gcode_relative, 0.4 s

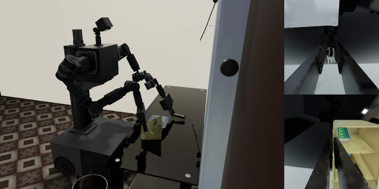R 453 -242 80, 20 8 -98, -33 94 0, 2. L 558 137 36, 50 -1 -87, 2 100 0, 18. Camera 850 -1415 775, -32 88 -34, 94 34 0

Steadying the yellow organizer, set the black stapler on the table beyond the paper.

T1 G91 G1 X0.0 Y0.0 Z0.0 A0.0 B0.0 C0.0 S0.0
T2 G91 G1 X1.4 Y2.1 Z-11.8 A0.3 B-0.1 C0.0 S33.2
